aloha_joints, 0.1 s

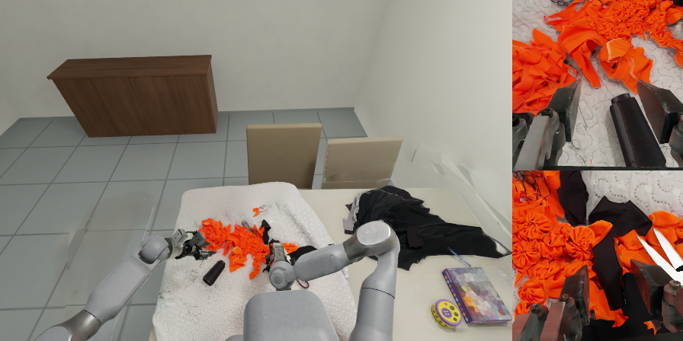R joints -140 -67 85 116 138 20 65, 489 -29 52, 64 4 -77, 6 -100 0, 40. L joints 116 11 -77 -108 -67 28 34, 476 250 159, 38 -55 -74, -82 -57 0, 49. Camera -57 47 1202, 69 0 -72, -3 -100 -2
[2.032, 0.191, -1.348, -1.886, -1.162, 0.483, 0.600, 0.55, -2.448, -1.163, 1.485, 2.032, 2.410, 0.345, 1.136, 0.46]

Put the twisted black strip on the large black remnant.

[2.032, 0.191, -1.348, -1.886, -1.162, 0.483, 0.600, 0.56, -2.458, -1.166, 1.479, 2.021, 2.403, 0.343, 1.128, 0.47]
